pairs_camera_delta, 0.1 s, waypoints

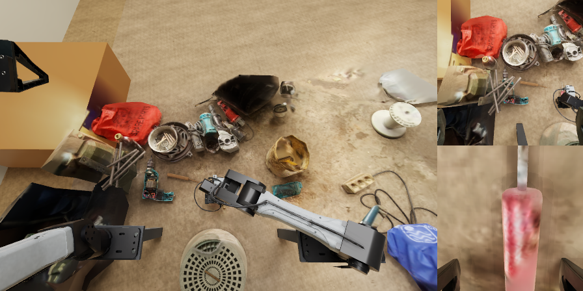R -15 279 1007, -14 35 92, 99 6 13, 77. L -347 -116 315, 0 -13 99, 100 3 1, 98. Camera 1059, 0 -37 -93

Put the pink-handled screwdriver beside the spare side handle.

R: position x=+6 y=+5 z=+0 rotation rx=-0.4 ry=+1.1 rz=-1.2 grip=-1 | L: position x=+0 y=+0 z=+0 grip=+1
